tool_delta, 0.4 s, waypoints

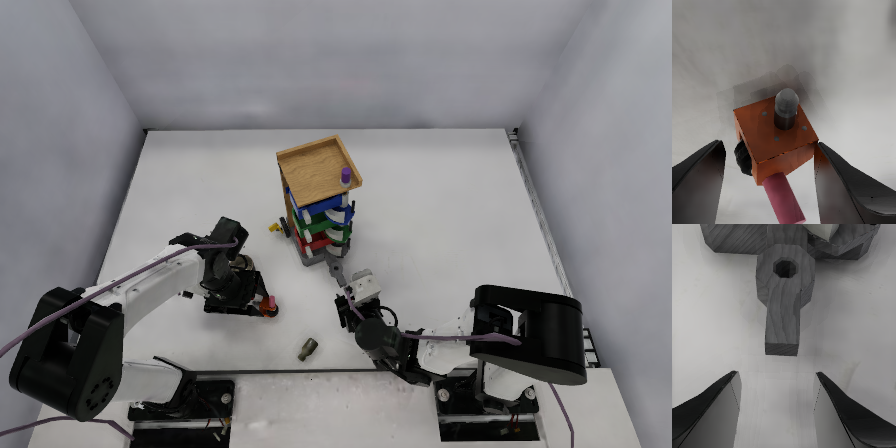R 32 800 315, -41 26 88, 90 -3 43, 36. L -161 813 294, 16 99 0, 14 -2 99, 45. Camera 852, 1 85 53, 100 -1 0

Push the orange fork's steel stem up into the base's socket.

R511502502497504504501 L498496504502501502501
